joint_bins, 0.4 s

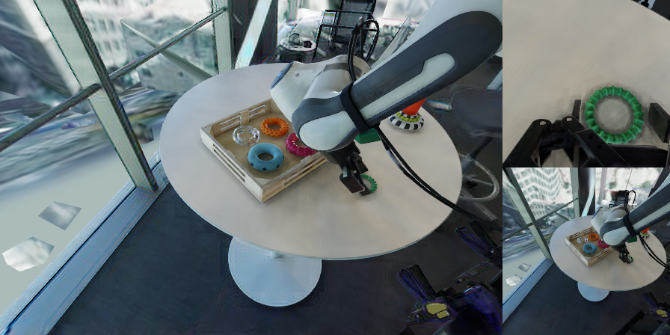R joints 19 47 -1 -93 -19 100 -17, 496 77 13, -48 -51 -71, -73 68 0, 73. Camera 290 524 479, 60 -34 -73, -48 -88 1

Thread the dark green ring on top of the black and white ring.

128 129 127 128 128 128 128 181
